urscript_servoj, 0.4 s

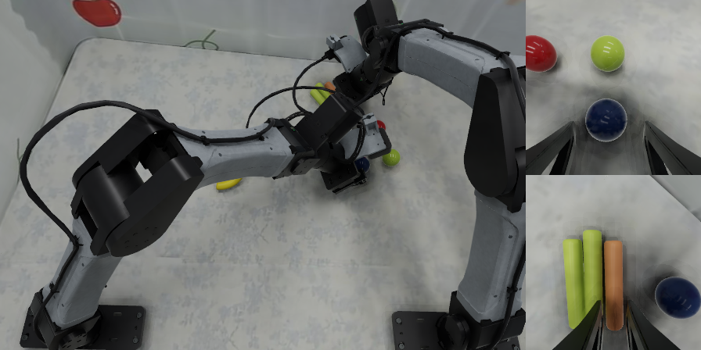R joints 16 126 93 -39 -7 -17, 466 -159 35, 27 20 -94, 56 -83 -1, 23. L joints -53 131 89 -8 14 14, 304 -168 26, 18 -64 -75, -96 -29 2, 61. Camera -11 2 696, 40 2 -92, 2 -100 -1
servoj([0.2754, 2.1958, 1.6287, -0.6854, -0.1144, -0.3018]) # right
rq_move(195) # right
servoj([-0.9290, 2.2861, 1.5452, -0.1403, 0.2450, 0.2528]) # left
rq_move(96) # left

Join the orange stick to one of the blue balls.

servoj([0.2733, 2.2369, 1.5965, -0.5839, -0.1178, -0.3032]) # right
rq_move(198) # right
servoj([-0.9363, 2.3212, 1.5565, -0.0752, 0.2246, 0.2373]) # left
rq_move(100) # left
